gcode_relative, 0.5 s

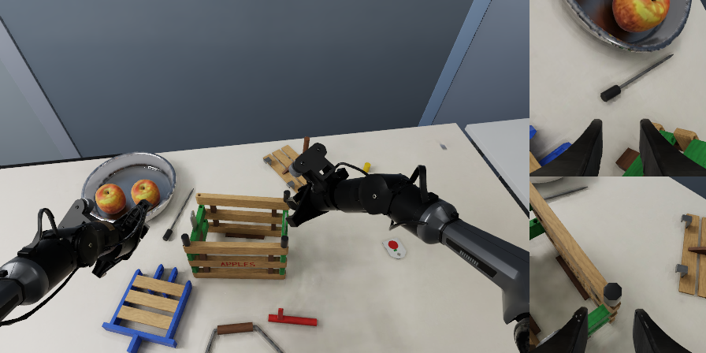R 418 -101 178, 52 47 -72, 66 -75 -1, 30. L 400 230 128, 63 -12 -77, 55 -63 55, 27. Camera 0 7 746, 65 -7 -76, -10 -99 0

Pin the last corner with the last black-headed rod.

T1 G91 G1 X0.0 Y0.0 Z0.0 A0.0 B0.0 C0.0 S30.5
T2 G91 G1 X6.5 Y-1.5 Z-15.6 A-13.0 B6.2 C14.4 S27.6
